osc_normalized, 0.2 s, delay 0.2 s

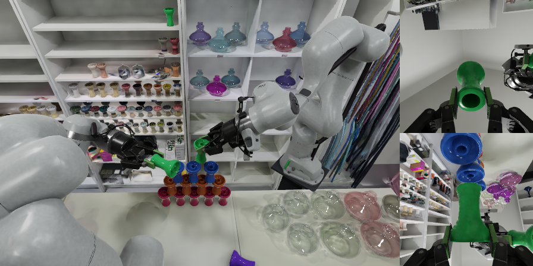R 200 44 577, 65 43 -63, -55 83 0, 55. L 241 213 599, -97 -26 0, 26 -97 0, 43. Camera -206 473 1136, 53 -55 -65, -72 -69 0

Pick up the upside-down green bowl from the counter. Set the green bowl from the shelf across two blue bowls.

[-0.002, -0.002, -0.007, 0.001, 0.000, 0.006, 0.67, 0.000, 0.000, 0.000, 0.000, 0.000, 0.000, 0.94]
